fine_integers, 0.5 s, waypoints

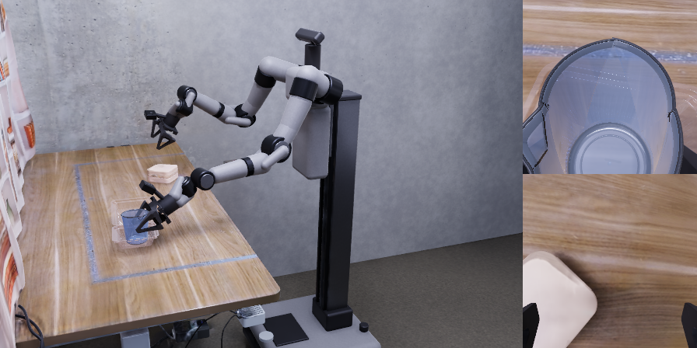R 581 -286 151, 56 -19 -81, 8 -96 28, 89. L 743 306 64, 88 6 -47, 7 -100 0, 61. Base. Camera 902 1877 791, -32 -88 -34, -94 34 0
58056,-28551,15119,27625,2324,8340,8928,74282,30560,6381,-26595,-1006,-16031,6061,0,0,0

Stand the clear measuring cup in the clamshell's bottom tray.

58035,-28564,15120,27587,2409,8509,8932,74256,30508,5608,-26540,-829,-15935,5762,-26,0,0
